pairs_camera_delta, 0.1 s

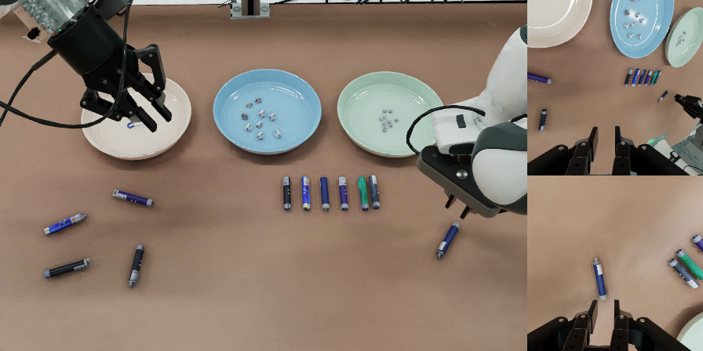R 307 47 912, -2 56 83, -71 -59 39, 24. L -152 -82 830, 56 66 50, 82 -50 -27, 25. Camera 854, 1 -55 -83

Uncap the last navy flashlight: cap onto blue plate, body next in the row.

R: position x=+6 y=+9 z=-1 rotation rx=+0.7 ry=-3.4 rz=-5.9 grip=+1 | L: position x=+1 y=+0 z=-6 rotation rx=-0.3 ry=+0.7 rz=-0.8 grip=+1
